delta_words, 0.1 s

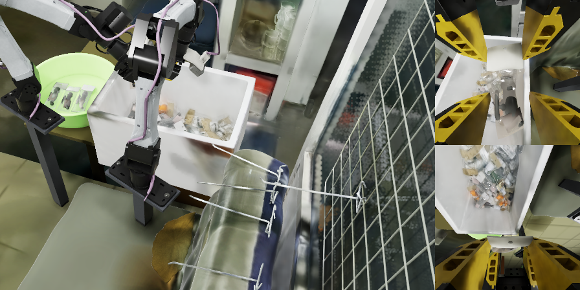R -58 814 974, -26 97 1, -11 -2 -99, 55. L -126 831 976, 75 66 -10, -13 -1 -99, 58. Camera 1300, 9 76 64, 99 -12 0

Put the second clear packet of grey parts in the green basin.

R close 6 L left 4 down 11 away 2 ccw 1 tipleft 2 close 10
